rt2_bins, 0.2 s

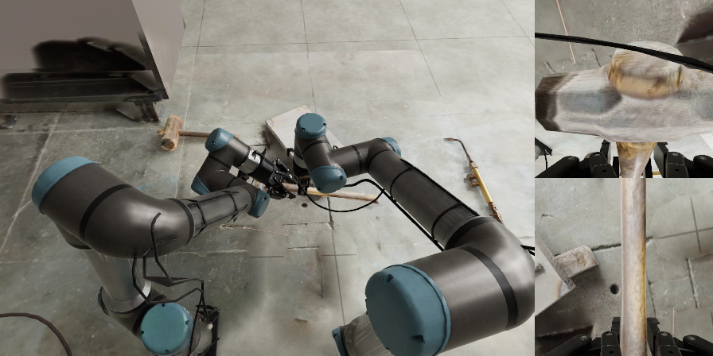R 419 -51 166, 0 0 -100, -99 17 0, 30. L 425 -18 158, -13 -72 -68, 99 -17 0, 48. Camera -110 43 1075, 53 2 -84, 0 -100 -2

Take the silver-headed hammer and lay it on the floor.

0 128 128 128 128 128 128 255 128 127 127 128 128 128 116
